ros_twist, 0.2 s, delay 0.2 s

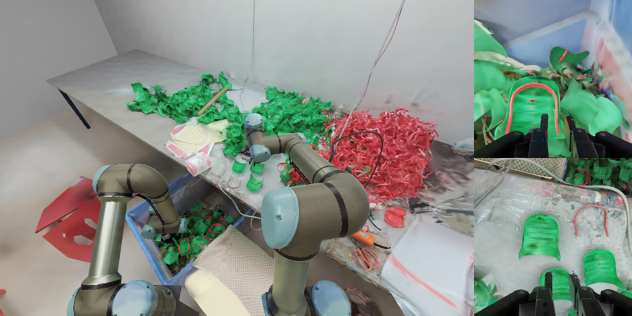R 609 -96 176, 16 -1 -99, 44 90 6, 22. L 371 392 -328, -30 -23 -92, -37 92 -11, 22. Camera -89 -36 959, 68 2 -73, 1 -100 -3

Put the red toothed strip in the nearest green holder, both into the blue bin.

right_twist: {linear: {x: 0.000, y: 0.000, z: 0.000}, angular: {x: 0.00, y: 0.00, z: 0.00}}
right_gripper: {position: 0.062}
left_twist: {linear: {x: 0.017, y: 0.014, z: 0.056}, angular: {x: 0.00, y: 0.00, z: 0.00}}
left_gripper: {position: 0.022}
